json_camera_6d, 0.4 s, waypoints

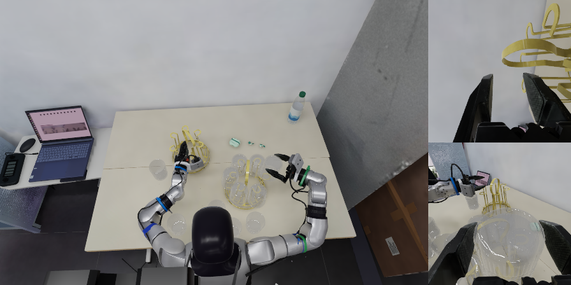R 228 80 948, -82 -34 46, 55 -70 46, 70. L -129 14 1086, 9 -82 56, 3 57 82, 33. Camera 1128, -3 -55 -83
{"right": {"position": [0.228, 0.080, 0.948], "rotation": [-0.161, -0.630, -0.760, 0.550, -0.696, 0.461], "gripper": 0.070}, "left": {"position": [-0.129, 0.014, 1.086], "rotation": [0.995, 0.056, -0.080, 0.035, 0.566, 0.824], "gripper": 0.033}}

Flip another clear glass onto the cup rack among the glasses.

{"right": {"position": [0.229, 0.113, 1.010], "rotation": [-0.183, -0.632, -0.753, 0.559, -0.697, 0.449], "gripper": 0.055}, "left": {"position": [-0.126, 0.010, 1.088], "rotation": [0.995, 0.064, -0.079, 0.030, 0.561, 0.827], "gripper": 0.032}}
